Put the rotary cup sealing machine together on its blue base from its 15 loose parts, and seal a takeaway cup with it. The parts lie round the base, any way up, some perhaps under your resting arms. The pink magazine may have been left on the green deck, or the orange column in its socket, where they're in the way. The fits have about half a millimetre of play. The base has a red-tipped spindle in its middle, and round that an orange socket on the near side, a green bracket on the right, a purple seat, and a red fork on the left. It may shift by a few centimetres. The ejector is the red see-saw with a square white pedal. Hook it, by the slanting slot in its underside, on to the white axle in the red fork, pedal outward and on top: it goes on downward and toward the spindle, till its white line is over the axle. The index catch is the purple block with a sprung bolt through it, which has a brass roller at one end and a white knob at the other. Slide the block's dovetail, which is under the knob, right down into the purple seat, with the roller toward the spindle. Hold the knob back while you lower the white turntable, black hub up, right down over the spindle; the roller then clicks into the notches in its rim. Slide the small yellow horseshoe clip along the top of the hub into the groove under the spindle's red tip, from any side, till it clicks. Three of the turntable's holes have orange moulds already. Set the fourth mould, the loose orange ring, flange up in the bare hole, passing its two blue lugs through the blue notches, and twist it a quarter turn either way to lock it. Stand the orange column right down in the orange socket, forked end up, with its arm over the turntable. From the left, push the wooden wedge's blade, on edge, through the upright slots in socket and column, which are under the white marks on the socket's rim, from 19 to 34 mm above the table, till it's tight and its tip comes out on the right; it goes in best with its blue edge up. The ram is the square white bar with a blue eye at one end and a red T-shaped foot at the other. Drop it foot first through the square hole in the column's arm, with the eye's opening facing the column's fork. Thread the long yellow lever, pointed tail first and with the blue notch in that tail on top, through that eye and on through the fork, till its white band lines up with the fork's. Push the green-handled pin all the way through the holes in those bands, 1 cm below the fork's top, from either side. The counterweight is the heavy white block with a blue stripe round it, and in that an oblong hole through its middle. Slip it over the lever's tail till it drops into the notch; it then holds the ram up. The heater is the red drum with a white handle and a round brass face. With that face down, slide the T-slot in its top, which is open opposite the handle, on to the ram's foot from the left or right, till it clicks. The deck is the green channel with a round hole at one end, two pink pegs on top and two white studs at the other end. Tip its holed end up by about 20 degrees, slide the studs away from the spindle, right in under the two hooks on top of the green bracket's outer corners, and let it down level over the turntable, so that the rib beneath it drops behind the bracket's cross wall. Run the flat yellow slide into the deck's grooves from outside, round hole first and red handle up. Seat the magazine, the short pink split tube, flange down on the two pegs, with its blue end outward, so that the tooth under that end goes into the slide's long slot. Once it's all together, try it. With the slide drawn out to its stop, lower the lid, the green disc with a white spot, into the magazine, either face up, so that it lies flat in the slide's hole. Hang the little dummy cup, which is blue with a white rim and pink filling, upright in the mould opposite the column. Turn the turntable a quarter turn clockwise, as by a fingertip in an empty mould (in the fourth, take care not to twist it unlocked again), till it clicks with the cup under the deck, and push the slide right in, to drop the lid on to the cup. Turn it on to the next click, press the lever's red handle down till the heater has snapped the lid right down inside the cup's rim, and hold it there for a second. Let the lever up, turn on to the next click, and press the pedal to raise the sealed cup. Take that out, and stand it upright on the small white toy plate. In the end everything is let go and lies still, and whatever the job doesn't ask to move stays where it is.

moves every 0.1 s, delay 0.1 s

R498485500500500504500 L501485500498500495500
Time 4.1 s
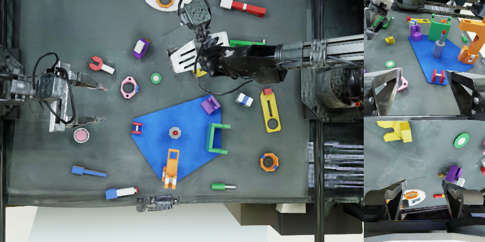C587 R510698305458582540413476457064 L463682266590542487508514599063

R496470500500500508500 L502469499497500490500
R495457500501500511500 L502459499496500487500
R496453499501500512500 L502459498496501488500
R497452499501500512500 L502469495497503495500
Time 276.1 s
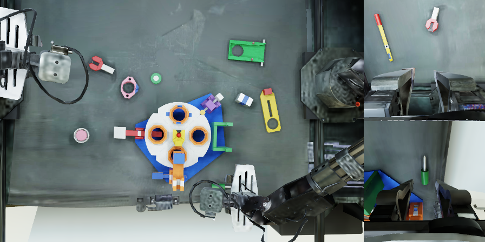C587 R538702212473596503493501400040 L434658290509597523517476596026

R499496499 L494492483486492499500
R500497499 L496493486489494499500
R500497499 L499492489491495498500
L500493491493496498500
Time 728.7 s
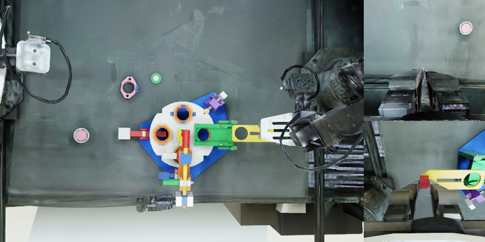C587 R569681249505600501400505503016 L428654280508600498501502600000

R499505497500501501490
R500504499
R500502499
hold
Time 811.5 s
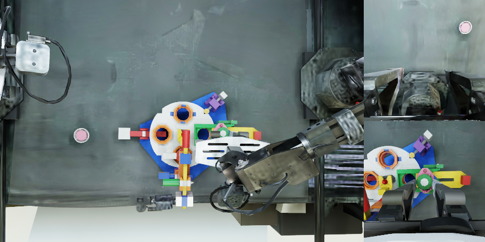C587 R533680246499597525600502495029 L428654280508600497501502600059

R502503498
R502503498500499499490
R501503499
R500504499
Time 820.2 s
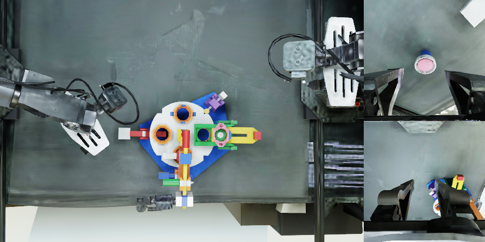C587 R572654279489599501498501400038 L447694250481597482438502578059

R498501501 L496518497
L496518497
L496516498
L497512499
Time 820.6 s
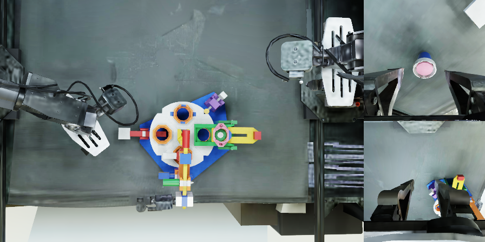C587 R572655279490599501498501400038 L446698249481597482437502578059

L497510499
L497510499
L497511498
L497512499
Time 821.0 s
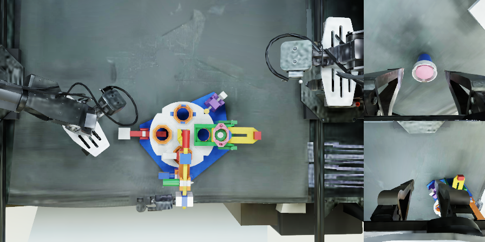C587 R572655279490599501498501400038 L446701248481597482437502577059

L497511499
L497509500
L498506500
L498504500
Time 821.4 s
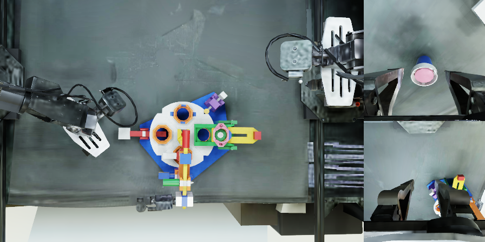C587 R572655279490599501497501400038 L445703248481597482436502577059

L498504500
L498503500
L498504501
L498504501
L498504500
L497504501
L498503501
L498503500
L498503501
L499504501
L498504500
L498503500
L498503501
L498503501
L498503501
L498503500
L498503501
L499503500
L499503501
L499502501
L499502500
L499502500
L499503501
L499502500
L499502500
L499502501
hold
L499502500
L499502500
L499502500
L499502500
L499502501
L499502500
L499502501
L499502500500501500460
L500502500500500500460
L499502500500501500460
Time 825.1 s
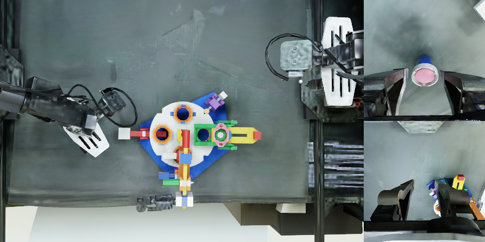C587 R572655279490599501498501400038 L445703248481597482437502577037

L499502500500501500463
L499502500501500500463
L499502500501500500463
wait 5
L499502500
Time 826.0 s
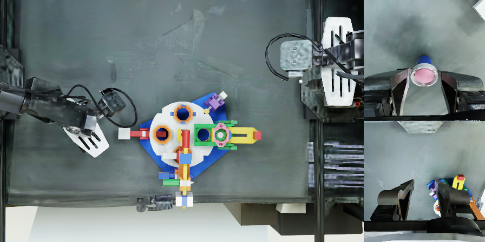C587 R572655279490599501498501400038 L445703248481597482437502578037

hold
L499502500
L499502500
L499502501
L499502500
L499502500
L499502500
L499486500
L499469500
L508455499499498499490
L519449497499496497490
L534453497499491498490
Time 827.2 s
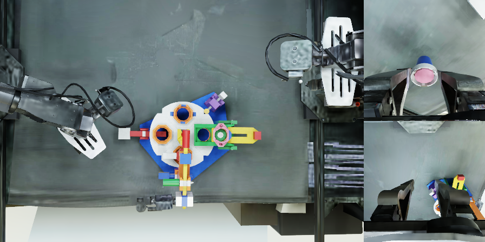C587 R572655279490599501498501400038 L445692247480596483436501577037

L545458498499487498490
L549468501499485498490
L547475502500486499490
L546478503500487499490
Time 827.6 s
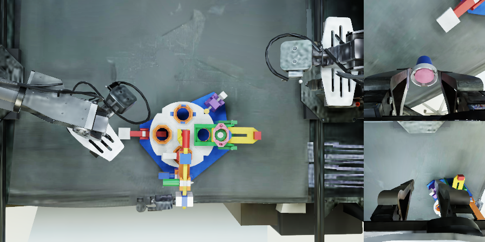C587 R572655279490599501498501400038 L457682246484597481427501568037

L545478504499487499490
L546478507499486499490
L545478508499485499490
L545478510499485499490
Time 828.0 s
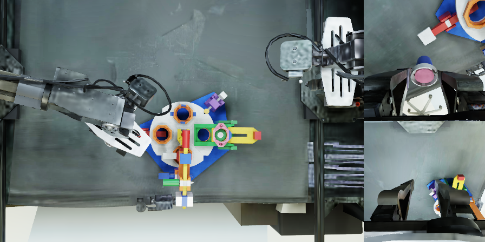C587 R572655279490599501498501400038 L471676246486597479417500556037

L544478511499485498490
L544477513499485498490
L543477516499484498490
L542477518499484498490
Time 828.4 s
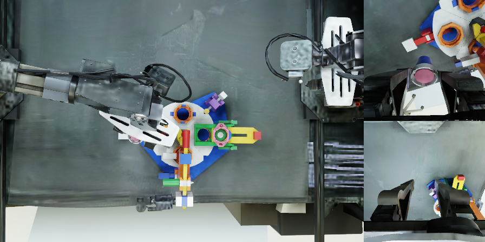C587 R572655279490599501498501400038 L485671248490597477409500541037

L540478518499484498490
L540478521500484499490
L539478524500483498490
L533480523499485498490
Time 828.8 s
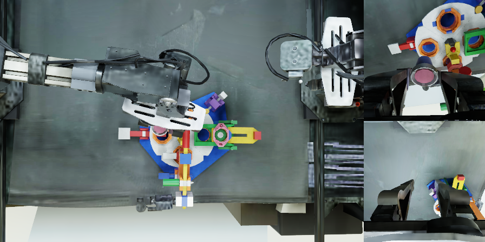C587 R572655279490599501498501400038 L497666252494597476403500523037

L530487522499485498490
L529492521499485498490
L523505515499489498490
L515514509499493498490
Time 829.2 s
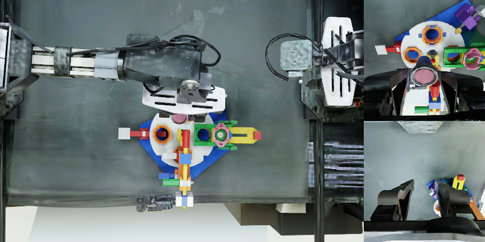C587 R572655279490599501498501400038 L507666258498597475400499505037

L509514505499496497490
L504514503500498498490
L501512503
L501508502
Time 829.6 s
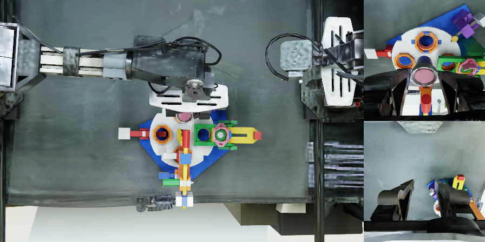C587 R572655279490599501498501400038 L509673258500597475400500502037

L500505501
L500502501
L500501500
L500500500
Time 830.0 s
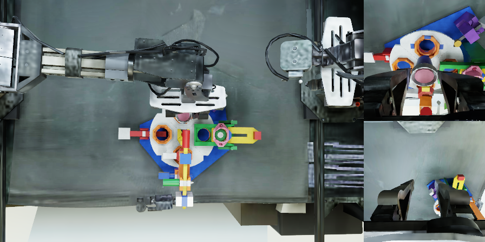C587 R572655279490599501498501400038 L509676258499597475400499501037

L500501500
L500498501
L501494501
L501492501
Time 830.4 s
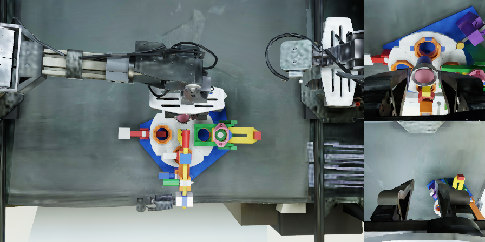C587 R572655279490599501498501400038 L509679258499597475400499501037

L501490501
L501490501
L501490501
L501490502
L501491502
L501491502
L501492502
L501492502
L501491502
L501491502
L501491502
L501491502
L501491502
L501490501
L501491502
L501492501
L501492502
L501492501
L501494502
L501496504
L502498505
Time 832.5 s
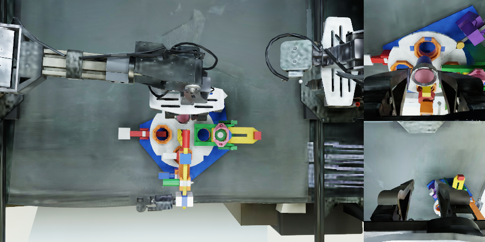C587 R572655279490599501498501400038 L509680257499597475400500502037

L502499505
L502501506
L502502508
L501501508
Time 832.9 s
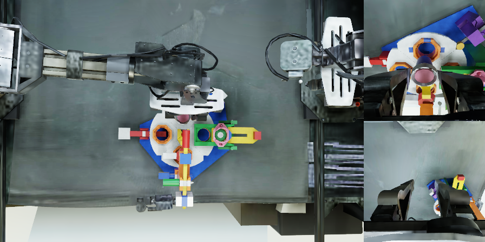C587 R572655279490599501498501400038 L509681257500597475400501503037

L502498508
L501498506
L501498506
L501497506
L501496506
L502497506
L501496505
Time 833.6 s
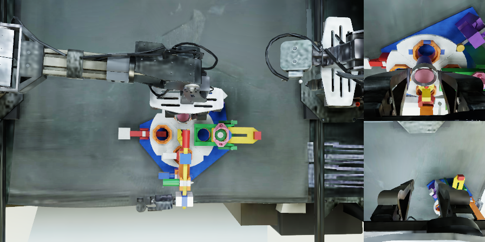C587 R572655279490599501498501400038 L509682258500597475400501502037

L501496504
L501497504
L501497504
L501496504
L502497504
L501497504
L501497503
L501497502
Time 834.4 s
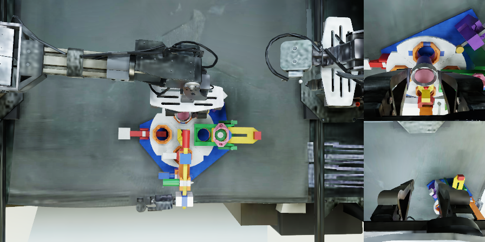C587 R572655279490599501498501400038 L509682259500597475400501502037

L501497502
L501497502
L501497502
L501497501
L501497500
L501497500
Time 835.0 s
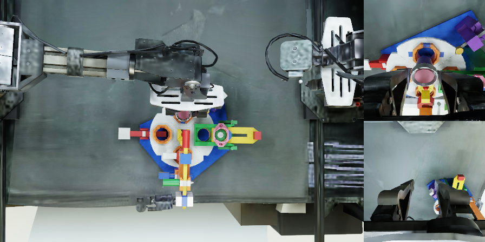C587 R572655279490599501498501400038 L509681259500597475400501502037

L501497500
L501497500
L501497500
L501497500
L501497500
L501497500
L501497500
L501497500
L501498500
hold
L501498500
L501498500
L501498500
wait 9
L500501500
L500502501
L500503500
L500504500
L499506500
L499508500
L498510501
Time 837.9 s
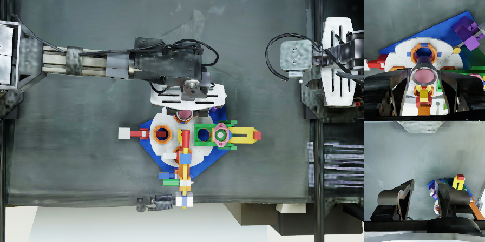C587 R572655279490599501498501400038 L510681260502597475400503502037

L497511501
L496512501
L496512500
L497514500
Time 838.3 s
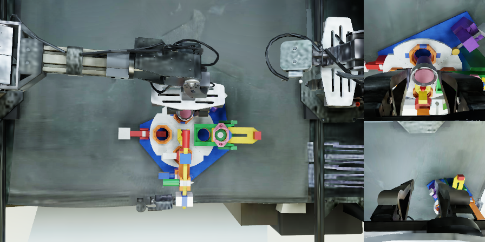C587 R572655279490599501498501400038 L510682260503597475400503502037

L496516500
L497518500
L496519500
L496520500500500503490
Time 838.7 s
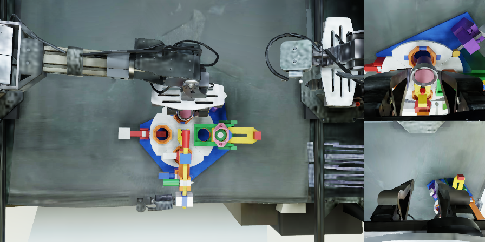C587 R572655279490599501498501400038 L511684260504597475400504502037

L496521499499500503490
L496522500500500503490
L496522500500500503490
L496521500500500504490
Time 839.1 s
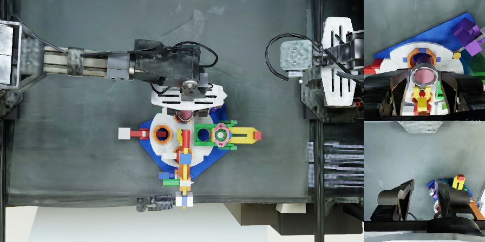C587 R572655279490599501498501400038 L511686260504597475400505501037

L495518499500500504490
L495518501500500504490
L495517500500500504490
L495517500500500504490
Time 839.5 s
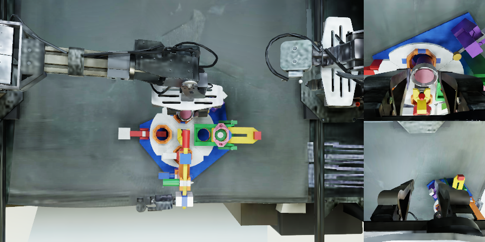C587 R572655279490599501498501400038 L511687260505597474400505501037

L495516499500500504490
L495516500501500504490
L495516500501500504490
L495516500501500504490
L495516500500500504490
L494517499500500505490
L495516500501500504490
L495516500501500504490
L495516500501500504490
L494519500501501504490
L494521500501501504490
L494520500501500505490
L495519499500500504490
L494520499500501505490
